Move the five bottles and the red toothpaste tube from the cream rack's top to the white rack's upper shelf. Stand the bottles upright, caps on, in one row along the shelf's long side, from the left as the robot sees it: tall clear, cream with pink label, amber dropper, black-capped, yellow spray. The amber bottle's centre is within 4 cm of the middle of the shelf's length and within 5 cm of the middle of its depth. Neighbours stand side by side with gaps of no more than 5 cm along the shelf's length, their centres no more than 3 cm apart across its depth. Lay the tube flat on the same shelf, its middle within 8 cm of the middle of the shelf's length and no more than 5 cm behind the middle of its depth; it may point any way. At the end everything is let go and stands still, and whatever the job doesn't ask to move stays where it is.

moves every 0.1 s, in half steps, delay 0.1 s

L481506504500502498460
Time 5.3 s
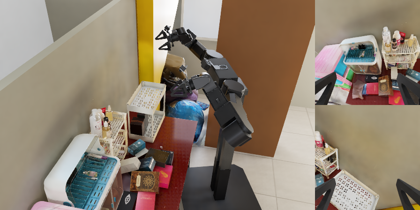C534 R496688703407536489478471593099e560699775 L513690555408538490503533594099e592700499

L463514508502504498460
L439526510505504494465
L426534516505506490486
L424530518505508492500
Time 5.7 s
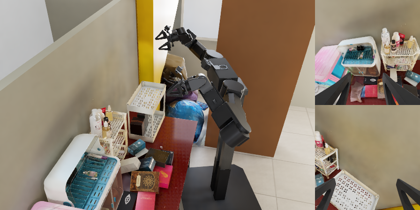C534 R496688703407536489478471593099e560699775 L506692556408538492505531595050e588700500

L426530512505506492500e453490509
L425532510505506490500e455490509
L424530514505508490500
L443512510506506497500
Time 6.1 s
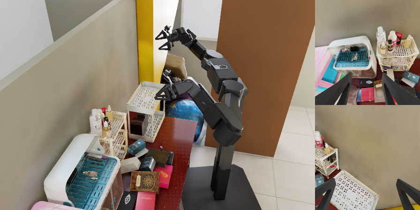C534 R496688703407536489478471593099e560699775 L494699558410543498511529595049e580699501

L441522508507504491500
L432526511507506491500
L420528518507510491500
L441528510505506490500
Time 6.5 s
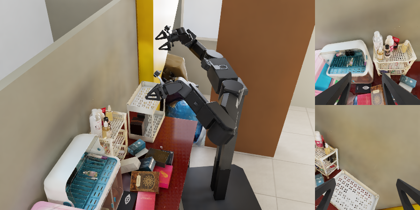C534 R496688703407536489478471593099e560699775 L481700561410544506518525595049e572700503

L439526504505504492500
L430528511507508493500
L420536514507508489500
L439530510505504490500
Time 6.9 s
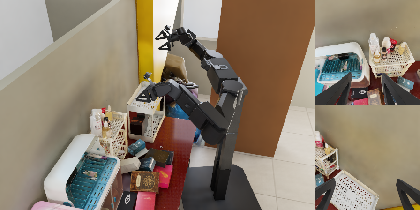C534 R496688703407536489478471593099e560699775 L469704563413547513525521595049e565701505

L441526506507504491500
L432530511507508491500
L420534512507508491500
L438530512507506491500
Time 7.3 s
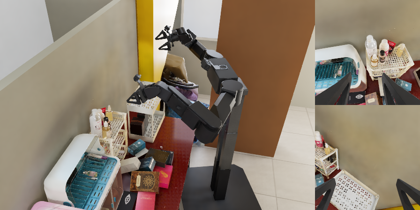C534 R496688703407536489478471593099e560699775 L458707565416550520532516593049e557702508

L439530506507502491500
L433532509505506492500
L420538516507508491500
L438534512505504490500
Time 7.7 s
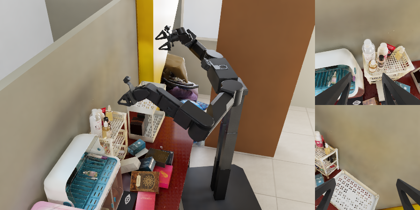C534 R496688703407536489478471593099e560699775 L446711567419552527538512592049e549703513

L439532506505502490500
L433532509505506492500
L420538512507504491500
L440536512505502490500
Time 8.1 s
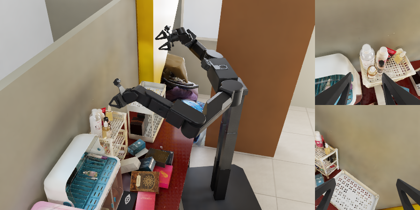C534 R496688703407536489478471593099e560699775 L434714569423554533543507590049e541703519

L447538509505500492500
L449536509505502494500
L450540513503502492500
L458538516503502494500
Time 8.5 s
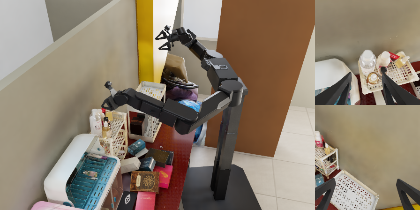C534 R496688703407536489478471593099e560699775 L425719570425555536546503589049e533704525

L467530511
L475528505501500494500
L481526510
L482524514
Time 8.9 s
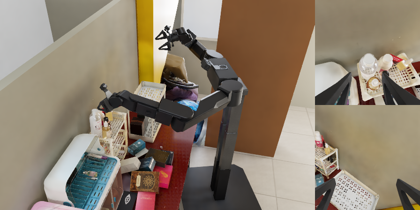C534 R496688703407536489478471593099e560699775 L419722571426556538547501588049e529704530

L484522516500502496500
L486524517
L485526512
L486526515500502498500
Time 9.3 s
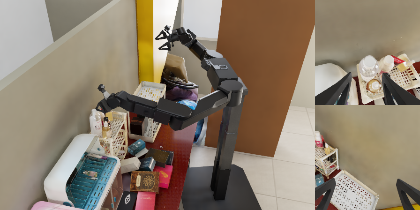C534 R496688703407536489478471593099e560699775 L417724572427556539547500588049e527704532

L491522513
L495518512
L497514510
L497514510
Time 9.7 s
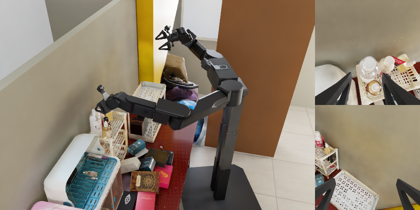C534 R496688703407536489478471593099e560699775 L416725573427556539547500588049e526705534

L497514510
L499512510
L499506506
hold
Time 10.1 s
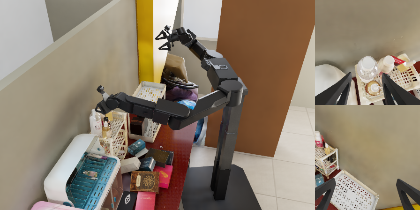C534 R496688703407536489478471593099e560699775 L416727574428557540548500588049e525705534

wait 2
L489512507
L480524514
L476534518
L478534514
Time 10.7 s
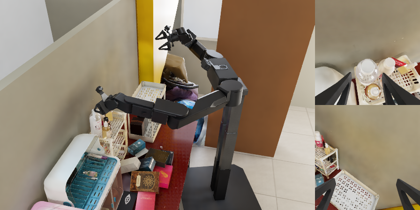C534 R496688703407536489478471593099e560699775 L413729576428556540548499588049e523706537

L479528504
L484518498
L488516497
L490514501
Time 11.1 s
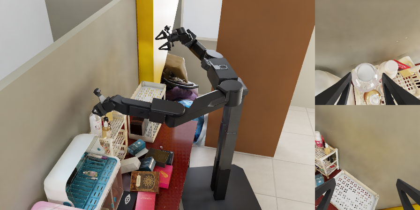C534 R496688703407536489478471593099e560699775 L410733578428557540548499588049e520707542

L490514503
L492516503
L492514503
L492514501
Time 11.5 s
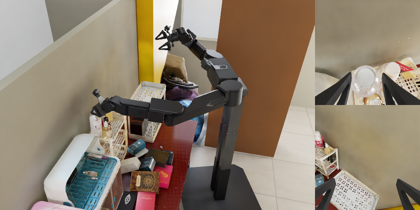C534 R496688703407536489478471593099e560699775 L408735579428557540548499588049e518707544

L494510499
L498506498
L500502496
L500502496
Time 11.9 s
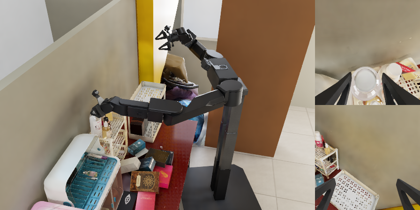C534 R496688703407536489478471593099e560699775 L407737580428557540548499588049e517708545

L500502496
L500502496
L500502496
L500502496
L500502496
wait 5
L500500498500500500470
L500500498500500500470
